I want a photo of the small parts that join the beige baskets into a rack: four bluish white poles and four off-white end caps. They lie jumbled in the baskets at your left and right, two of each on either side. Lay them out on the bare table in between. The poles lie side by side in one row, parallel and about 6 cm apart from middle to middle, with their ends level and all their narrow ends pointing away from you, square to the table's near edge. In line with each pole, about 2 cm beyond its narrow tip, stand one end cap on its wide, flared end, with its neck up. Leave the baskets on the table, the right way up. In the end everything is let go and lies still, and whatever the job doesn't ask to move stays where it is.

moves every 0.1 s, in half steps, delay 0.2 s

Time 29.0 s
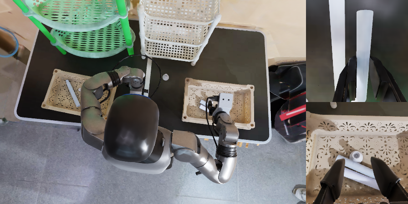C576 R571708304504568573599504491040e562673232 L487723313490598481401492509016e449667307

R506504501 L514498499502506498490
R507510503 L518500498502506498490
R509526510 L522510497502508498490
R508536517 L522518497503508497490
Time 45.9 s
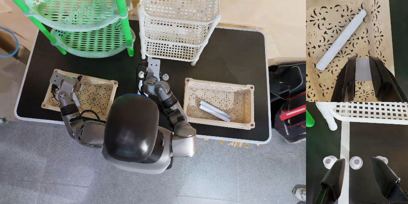C576 R506718345505568573600501492039e531689281 L412713324481592534541476588019e430686271

R544468467507462511500 L547478524516512542490
R567456450503446512500 L572472537525522556490
R576450439497438513500 L589464549529528565490
R590452428485436507500 L615466562534536566490
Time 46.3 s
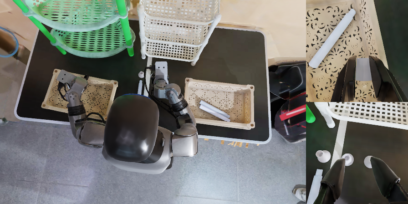C576 R513715341492566575600504508039e542688278 L418710327468586541549478584019e434689271

R591456422479440505500 L627468570535540564490
R597468421468446495500 L637484569533542554490
R606474425466454485500e585360448 L641498570530544549490e575512522
R613484427461458472500e560348458 L640522565525544539490e574508520
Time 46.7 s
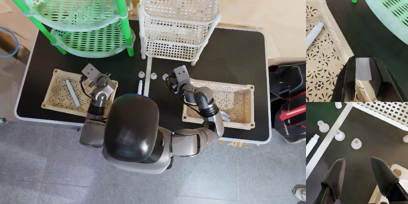C576 R528709327464572559590509543039e563676270 L437705338452562563571485568019e444693273

R611492428458458469500 L633532560524544535490
R606500427456456459500 L608536549521536528490
R617504426455456449500 L595538538517532521490
R613512429458458440500 L568530521513522513490
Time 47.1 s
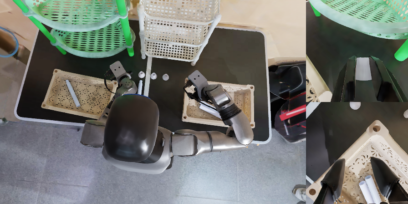C576 R548707310466590528576509565039e574653263 L459709350459542581588494548019e455694278

R613518429457460436500 L550522513510518508490
R597518441466468440500 L532506507509512504490
R587512451473474445500 L524496505506508501490
R565506469482482459500 L519490504506506501490
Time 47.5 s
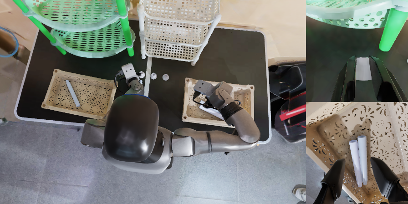C576 R567708297493600497558506581039e574644262 L468715353464535587592499538019e461693280

R549500483490488467500 L521490503504506499490
R531496493498496482500 L519488504504506501490
R520494499500502490500 L519488504504506499490
R515492503503504493500 L521488503504506501490
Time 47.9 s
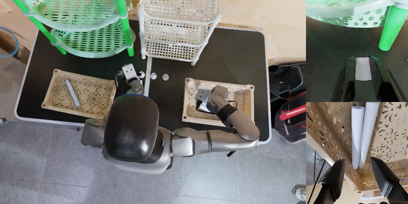C576 R577710291515598486547505588039e574644262 L468716353464534587592499538019e461693281

R515494505503504495500 L519488504504506499490
R515492505503504495500 L519488504504506499490
R515492505503504495500 L519490502504506499490
R513492503503506495500 L519490502504506499490
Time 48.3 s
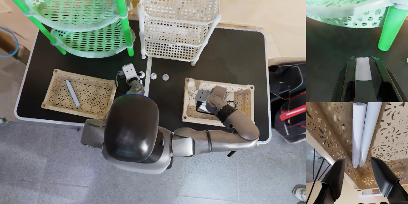C576 R578710290517598486546505589039e574645263 L468716354465534587593499538019e461693281

R515492505503506495500 L519490502504506499490
R515492505503506495500 L519490502504506499490
R513492505503504495500 L519490502504506501490
R514492507503504495500 L519490502504506501490
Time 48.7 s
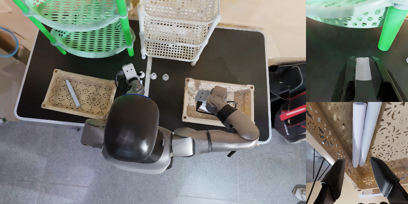C576 R578710290517597486547505588039e574645262 L468716354465534587593499538019e461693281

R514492507503504497500 L515492503504504501490
R513494505503504497500 L513492501
R513492505503504497500 L513492501
R513492505503504495500 L513492501
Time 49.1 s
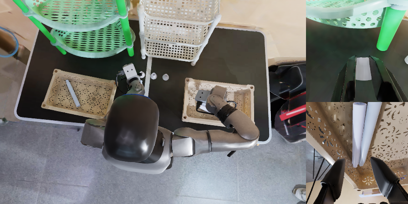C576 R578710290517597485546506588039e574645263 L469716354465534587593499537019e461693281

R513492505503504495500 L513492501
R513492505505504495500 L513492501
R513492505505506495500 L513492501
R513492505503506495500 L513492501
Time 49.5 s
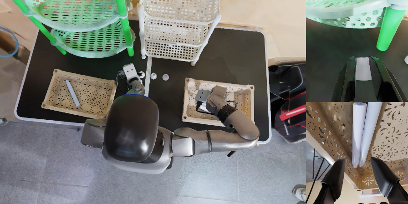C576 R578710290517597485546505589039e574645263 L469716354465534588593499537019e461693281

R513492505503506497500 L513492501
R513492505503504497500 L513492501
R513492505503504495500 L509494502
R513492505503504495500 L505494503
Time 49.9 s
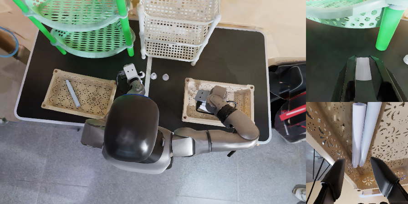C576 R578710290517597485546505588039e574645263 L470715354466533588593499536019e462693281

R515492505505504495500 L502496502
R515492503503504495500
R513492503503506497500
R512492506503504497500
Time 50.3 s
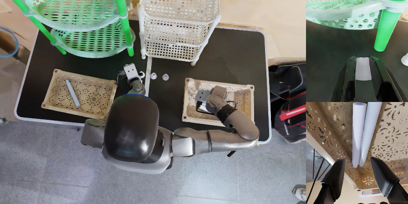C576 R578710290517597485546505588039e574645263 L470715354466533588593499536019e462693281

R512492506503504497500
R513492505503504495500
R513492505503504495500
R517502504503506495500 L504504499
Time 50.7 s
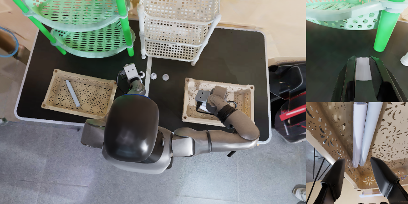C576 R578710290517597485546505588039e574645262 L470715354466532588593499536019e462693281

R519510504503506495500 L503510497
R523530503503508497500 L505520495
R527546500503508495500 L507528494
R525550501503508495500 L505528495
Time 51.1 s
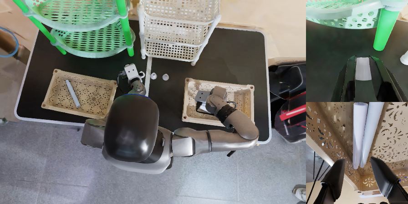C576 R578712290517597485547506588039e574646263 L471715354466532588593499536019e462693281

R523544501503506495500 L502526498
R525526502505504493500 L498518498
R517524492 L500512500
R513506495 L498506500
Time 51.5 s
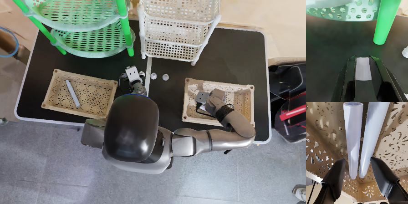C576 R580720291517598487548503587039e574651264 L472720353467532589593499535019e464692281

R517496502501504496500
R517496502501504496461 L500504498500500498522
R517496502501504496461 L500502498500500498522
R515494503501504496471 L500502498500500498518
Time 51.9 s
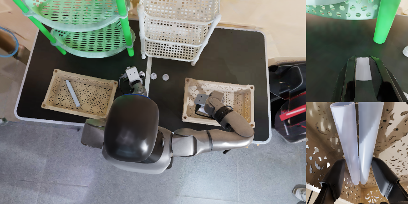C576 R580723289517598486548505588035e574652264 L472720353467532589593499535020e465692281

R515496501501504496470
R515496503503504495470 L501500494
R515494503503504495490 L502496489
R515486501 L506480482
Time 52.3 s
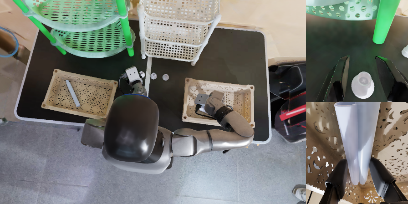C576 R580723289517598486548505588032e574652264 L472720353467532589594498535039e465692281

R515480501501504496490 L509468477
R515460501502504498490 L512450479
R513444503503504497490 L509440486
R512442506503504497490 L505452493
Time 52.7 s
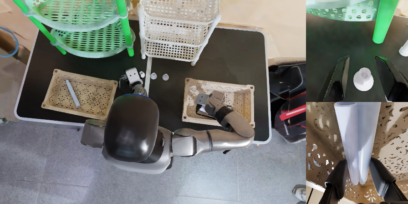C576 R580721289517597485548505588032e574651263 L473717350467533589593498535039e463693278

R508454506 L503472495
R508464506 L502490498
R512470506503504497490 L500494498
R512472506503504497490 L500496498
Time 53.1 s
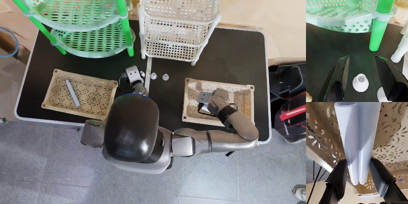C576 R581714289517597485548505588032e574646262 L474709349468531589594498535039e461694277

R512478506503504497490 L500496498
R512478508503504497490
R512476508503504495490
R512476506503504495490
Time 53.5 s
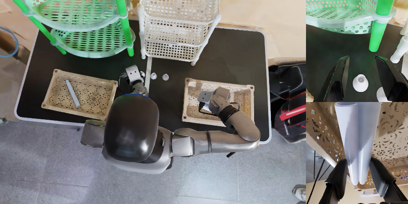C576 R580711289517597485548505588032e574643261 L474708349468532589594498535039e461694277

R513480505505504495490
R516486507505506495490
R514488507505506497490
R512492506503504497490
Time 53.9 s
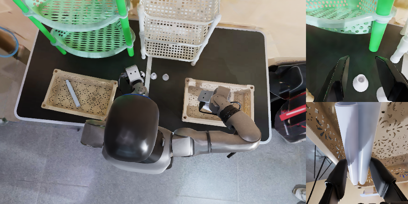C576 R580709289517597485548505588032e574642261 L474708349468532589594498535039e461694277

R513490505503504497490
R513492505503504495490
R513490505503504495490
R513490505505506495490
